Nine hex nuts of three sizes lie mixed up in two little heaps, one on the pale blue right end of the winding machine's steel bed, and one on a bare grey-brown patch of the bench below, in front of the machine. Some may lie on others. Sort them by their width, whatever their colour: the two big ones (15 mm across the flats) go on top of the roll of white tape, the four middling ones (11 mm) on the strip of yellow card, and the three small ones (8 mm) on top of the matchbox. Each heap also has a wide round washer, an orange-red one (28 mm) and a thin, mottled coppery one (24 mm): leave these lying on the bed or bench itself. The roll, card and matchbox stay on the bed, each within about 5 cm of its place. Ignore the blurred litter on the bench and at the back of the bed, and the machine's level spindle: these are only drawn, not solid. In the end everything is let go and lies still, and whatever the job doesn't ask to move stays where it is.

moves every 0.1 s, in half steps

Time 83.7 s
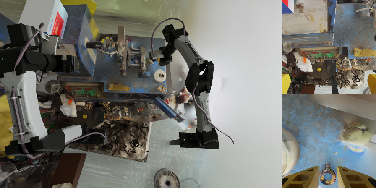C571 R533709371467594495475497597020 L423641334506588546600498492094

R508512501
R508512501
R508512501
R508512501
R508512501
R508512499
R508512499
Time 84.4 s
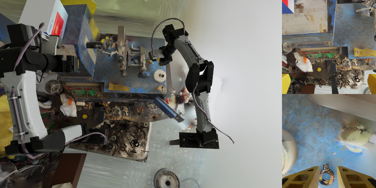C571 R533709372467594495475496597020 L423641334506588546600498492094

R508512497
R506508497
R504506499
hold
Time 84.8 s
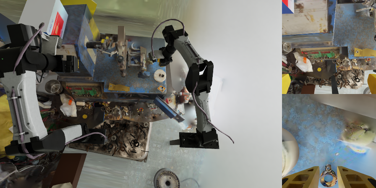C571 R534710371468595494475498597020 L423641334506588546600498492094

hold
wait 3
R504508502500498502500
R509518505498496502500
R510524503
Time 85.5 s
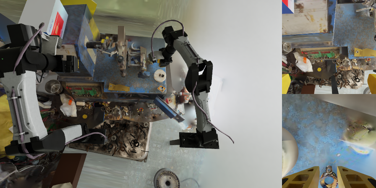C571 R534713371469595492473499596020 L423641334506588546600498492094

R507520505
R505506507
R505502505
R506504501
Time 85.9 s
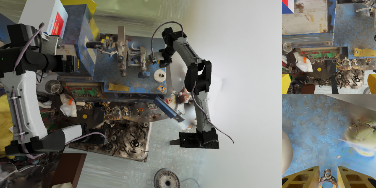C571 R534715372469595492472498596020 L423641334506588546600498492094

R506502501498500502500
R506500501
R505498505
R503496504
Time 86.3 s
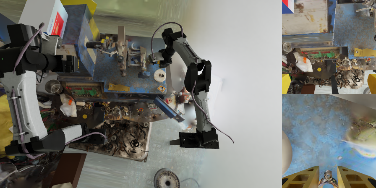C571 R534716371469595492472499596020 L423641334506588546600498492094

R503496504
R503494504
R503494504
R499496504
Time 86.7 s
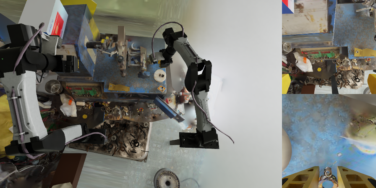C571 R535716372469595492473499596020 L423641334506588546600498492094

R498496502
R496496501
R496496501
R496496499
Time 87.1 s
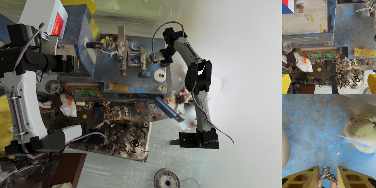C571 R535716372468595492473499596020 L423641334506588546600498492094

R496496499
R498498498
hold
R498498500500500500495
R498498500500500500495
R498498500500500500491
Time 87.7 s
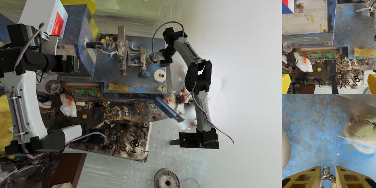C571 R535716372468594492473499596014 L423641334506588546600498492094

R498498500500500500493
R498498500500500500495
hold
hold
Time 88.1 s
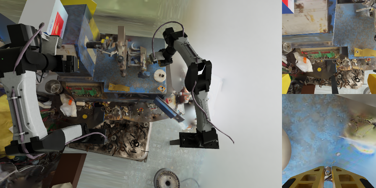C571 R535716372468594492473499596007 L423641334506588546600498492094

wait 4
R500494500502500500495
R500486502502500500495
R500476502504500501495
R500466502506500501506
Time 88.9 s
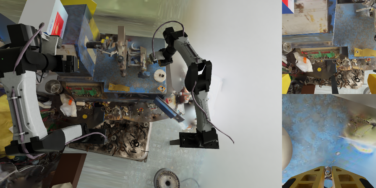C571 R535715372468594492473499596007 L423641334506588546600498492094

R502456502508500501500
R502444502508500503500
R507428493507502507500
R511414489510502513500
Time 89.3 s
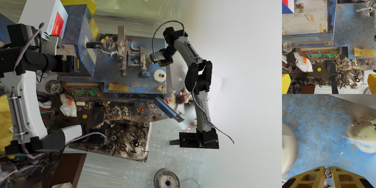C571 R535713370467594490473500596007 L423641334506588546600498492094

R529412463509506525500
R548422442504508535500
R558442413500512544500
R554456396502514551500
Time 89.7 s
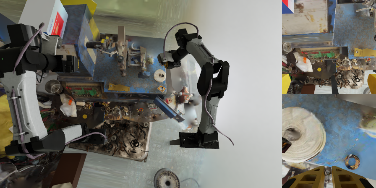C571 R543705361452587494479496598007 L423641334506588546600498492094

R530472377502516545500
R506476372505518539500
R471478383508520517500
R443478394504526499500
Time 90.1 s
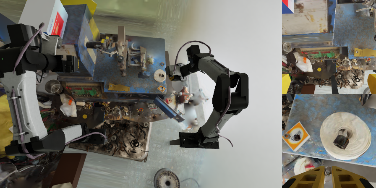C571 R545704343439579504489486598007 L423641334506588546600498492094

R426488416500530482500
R423504428496532469500
R454526454494532469500
R483538472495532473500
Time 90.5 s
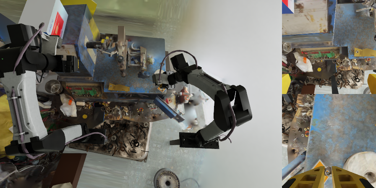C571 R530704333447584509494485599007 L423641334506588546600498492094

R508534485497526479500
R513528490498520486500
R511520491499514492500
R509520489499510494500
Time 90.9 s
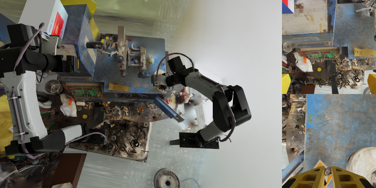C571 R531707333452587513501486599007 L423641334506588546600498492094

R508516487499506494500
R508514487499504494500
R508512487499504494500
R508512487499504496500
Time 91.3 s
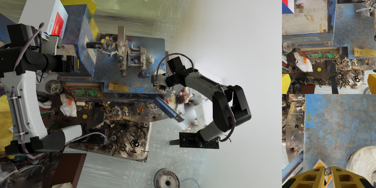C571 R531708333453587513502486599007 L423641334506588546600498492094

R506512487499504496500
R505508491
R502500496
R502496500
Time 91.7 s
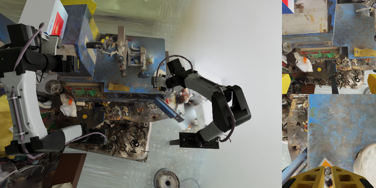C571 R532710331455589512503488599007 L423641334506588546600498492094

R500494500
R498492500
R498492502
R498494502
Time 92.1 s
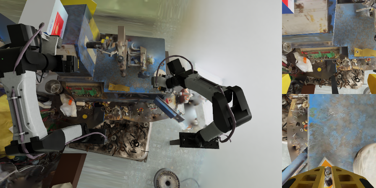C571 R532710331455588513503487599007 L423641334506588546600498492094

hold
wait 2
R500502500
R498508500498500500500
R499514496
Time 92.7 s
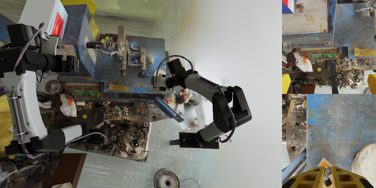C571 R531709332455588514503486599007 L423641334506588546600498492094

R499518496496498498500
R501520494494500497500
R503520494494500497500
R503522494494500497500
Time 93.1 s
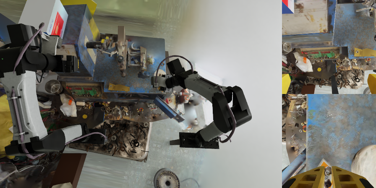C571 R531709332455588514503485599007 L423641334506588546600498492094

R503522494492500497500
R503522494492500497500
R503522494492500497500
R503522494492500497500
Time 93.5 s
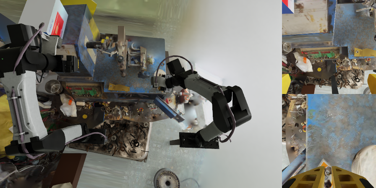C571 R531710332455588514503486599007 L423641334506588546600498492094

R503518494494500497500
R502512496
R502506498
R500504498
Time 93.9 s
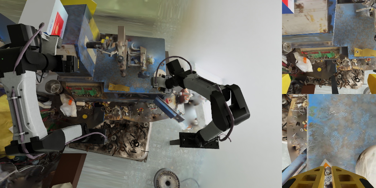C571 R531712331455589512503488599007 L423641334506588546600498492094

hold
hold
hold
R500500500500500500514
R500500500500500500507
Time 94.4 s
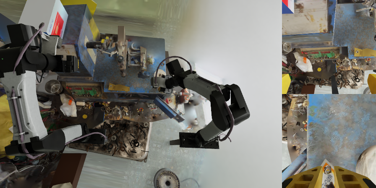C571 R531712331456589512503488599015 L423641334506588546600498492094

hold
hold
hold
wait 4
R500492500
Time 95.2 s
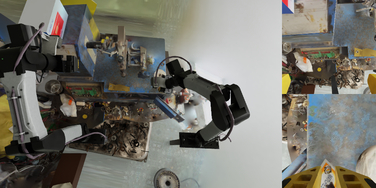C571 R531712331456589512503488599015 L423641334506588546600498492094

R500484502504500502500
R499474504506500503500
R498464504510500503500
R497452506511500505500
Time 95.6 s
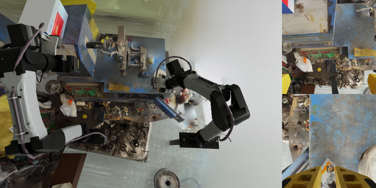C571 R532711331456589512503489599015 L423641334506588546600498492094

R497440506515500506500
R498426504513502508500
R496418501511504507500
R486418486510518513515
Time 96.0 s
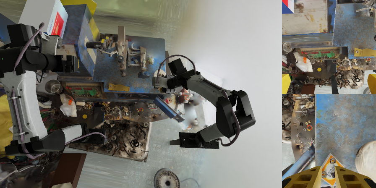C571 R532705328455588514504487599018 L423641334506588546600498492094

R475418477513530522515
R464444449513550528507
R465480427506566531500
R464528419499580526500
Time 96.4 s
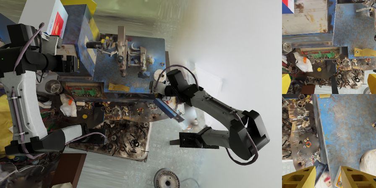C571 R524698319447579531525479595029 L423641334506588546600498492094

R469556429495590524500
R473586444492598517500
R479602459492606513500
R483620474491610507500
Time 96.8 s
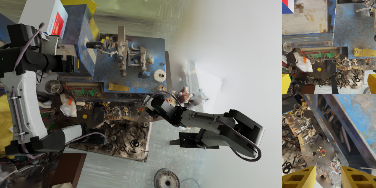C571 R513714304455577546557486581029 L423641334506588546600498492094

R486624484491612505500
R477622505489614505500
R447606523491616511500
R430606539482616514500
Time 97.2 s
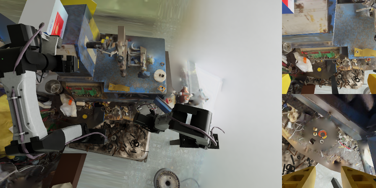C571 R511741299492587549588483545029 L423641334506588546600498492094

R426614545474612517500
R436602544475592521500
R447588540475574523500
R466562530482552518500
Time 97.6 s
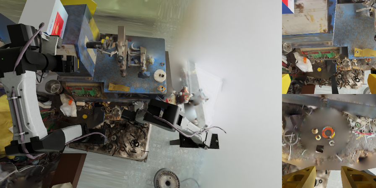C571 R504760303509593537599488506029 L423641334506588546600498492094

R473546523488534515500
R480528518495520511500
R484518516497512508500
R488510519499510506500
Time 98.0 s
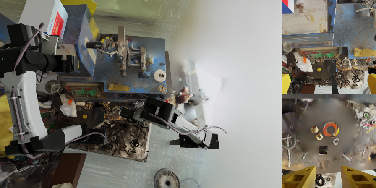C571 R502766303509595531600491497029 L423641334506588546600498492094

R485506520501508506500
R487502523503506506500
R487498523503506504500
R487496523503504504500
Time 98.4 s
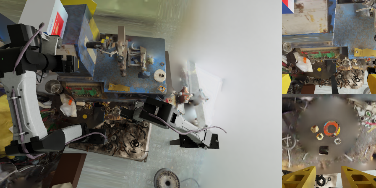C571 R502767303509595530600492496029 L423641334506588546600498492094

R489496523503504504500
R489496521503504504500
R492498517
R493498511
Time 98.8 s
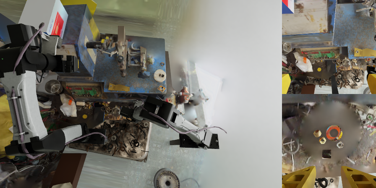C571 R501766305508595531600493494029 L423641334506588546600498492094

R497500508
R499500504
hold
hold
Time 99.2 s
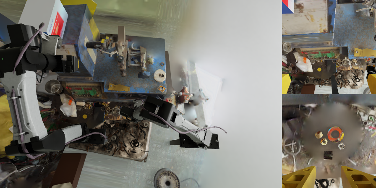C571 R501767305508595531600494494029 L423641334506588546600498492094

hold
R502516502500502498500
R502534502
R504550502502504500500
R506558503502504502500
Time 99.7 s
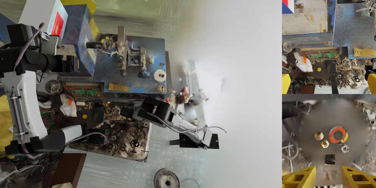C571 R500773306507595531600495493029 L423641334506588546600498492094

R504546502
R504534502502502502500
R498520504503502504500
R498514504
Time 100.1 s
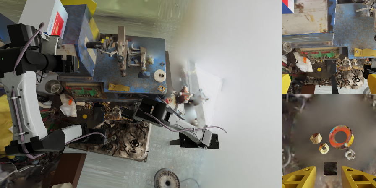C571 R501779306506595532600497492029 L423641334506588546600498492094

R502510502
R502508500
R502506502502502502500
R500504502
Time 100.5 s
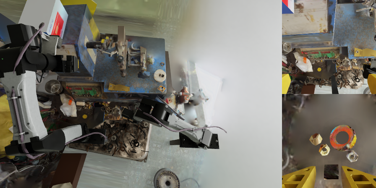C571 R500780306504594533600498492029 L423641334506588546600498492094

hold
R506502499
R506502499
R506502499
R506500499
R506500499
R506500499
R506500499
R506500499
R504500499
R504500499
R504500499
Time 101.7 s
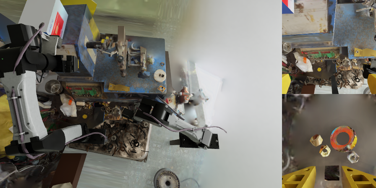C571 R500781306505594533600498491029 L423641334506588546600498492094

R504500499
hold
hold
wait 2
R498500500500498500495
